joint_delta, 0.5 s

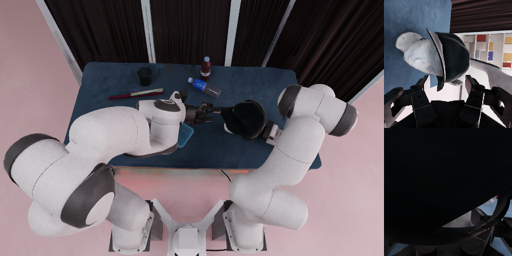R joints -26 39 -9 -132 85 90 130, 456 -275 52, 46 88 -11, 87 -43 24, 64. L joints -29 -18 -5 -155 -108 139 -1, 368 -99 277, 23 -88 -42, 8 -42 91, 56. Camera -149 14 1092, 49 -2 -87, 0 -100 3

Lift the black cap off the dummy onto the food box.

R502503499500501506498460 L487648450598385525602500
